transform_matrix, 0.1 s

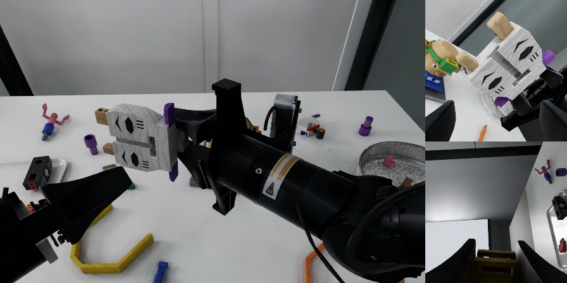R 274 20 254, 64 76 -5, -10 2 -100, 33. L 206 94 231, 71 -70 -3, -46 -49 74, 75. Camera -2 -21 470, 76 1 -65, 0 -100 -1
right matrix: 0.758 -0.097 0.645 0.274 -0.647 0.016 0.763 0.020 -0.084 -0.995 -0.051 0.254; gripper: 0.033
left matrix: 0.536 -0.455 0.711 0.206 0.518 -0.488 -0.703 0.094 0.667 0.745 -0.025 0.231; gripper: 0.075

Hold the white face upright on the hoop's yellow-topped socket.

right matrix: 0.762 -0.091 0.641 0.273 -0.643 0.016 0.766 0.020 -0.080 -0.996 -0.046 0.256; gripper: 0.000
left matrix: 0.431 -0.577 0.694 0.203 0.385 -0.578 -0.720 0.096 0.816 0.577 -0.027 0.222; gripper: 0.035
